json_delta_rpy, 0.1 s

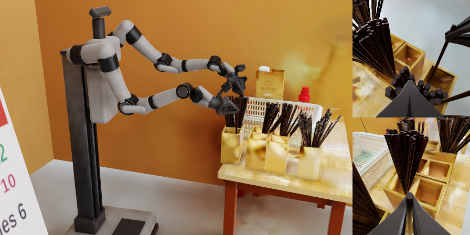R 705 -93 273, 87 35 -35, 33 -94 -12, 7. L 720 54 303, 43 -77 -47, -87 -49 -2, 0. Base. Camera 797 -1728 826, -21 92 -34, 98 22 0

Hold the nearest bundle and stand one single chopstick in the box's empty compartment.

{"right": {"position": {"x": 0.1, "y": -0.3, "z": -3.6}, "grip": 0.00}}
